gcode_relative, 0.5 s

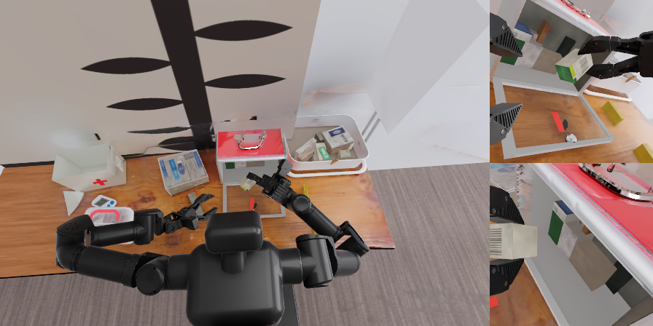R 456 -87 180, 59 43 -69, -29 -68 -67, 43. L 357 103 160, 59 -70 -40, -67 -16 -72, 60. Camera -146 -41 1357, 51 -1 -86, -6 -100 -2

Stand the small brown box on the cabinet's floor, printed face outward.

T1 G91 G1 X13.8 Y-51.7 Z-34.3 A-27.3 B-18.2 C5.8 S38.1
T2 G91 G1 X-46.2 Y69.5 Z-36.2 A29.3 B15.6 C13.1 S62.2
